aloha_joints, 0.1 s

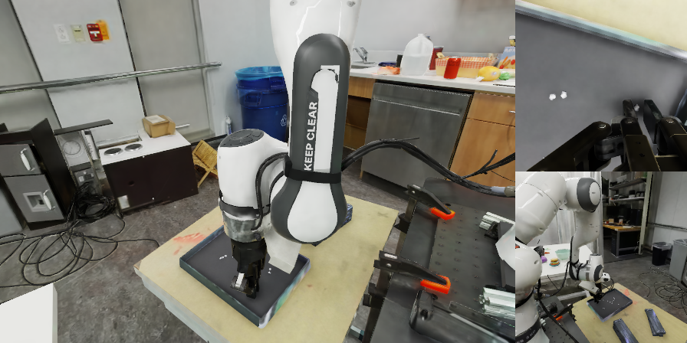R joints 20 46 1 -131 -16 177 23, 432 197 -89, 0 0 -100, -25 97 0, 15. Camera 180 489 398, 54 -70 -47, -81 -59 -4
[0.356, 0.803, 0.018, -2.281, -0.276, 3.090, 0.394, 0.17]

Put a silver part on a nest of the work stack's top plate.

[0.349, 0.812, 0.022, -2.274, -0.282, 3.089, 0.382, 0.18]
